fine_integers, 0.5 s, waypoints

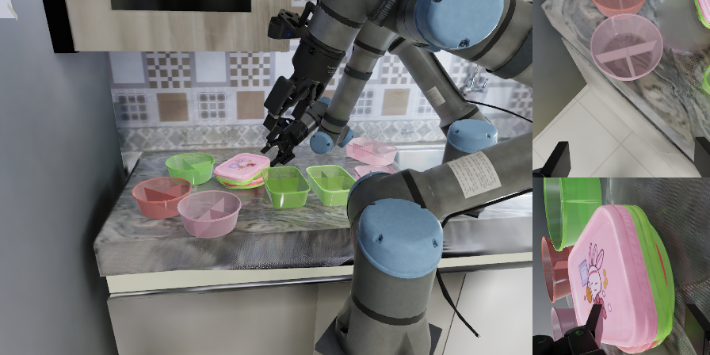R 579 -160 47, 26 83 -49, -15 -46 -87, 61. L 262 227 309, 49 0 -87, 0 -100 -1, 87. Camera -108 779 492, 54 -74 -41, -80 -59 0
57863,-15961,4667,-20610,3214,-1849,6136,26211,22654,30922,-30366,85,-7866,8718

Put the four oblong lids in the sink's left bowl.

58565,-13699,3937,-20614,3220,-1840,6137,26212,22654,30925,-30365,85,-7867,8719
